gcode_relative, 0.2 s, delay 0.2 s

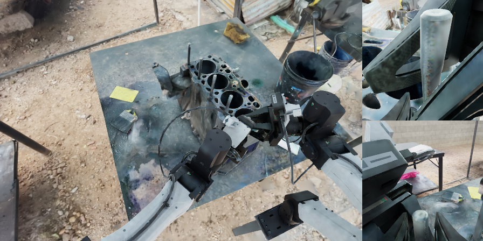R 250 -192 306, 44 90 -4, 90 -44 -1, 26. L 252 -205 260, 40 -89 -23, -91 -41 1, 25. Camera 47 69 773, 50 -20 -84, -37 -93 0

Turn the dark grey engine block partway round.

T1 G91 G1 X-10.2 Y8.8 Z5.7 A-0.1 B-1.6 C4.7 S0.0
T2 G91 G1 X-7.6 Y1.9 Z20.5 A-2.1 B-0.8 C-0.4 S0.0
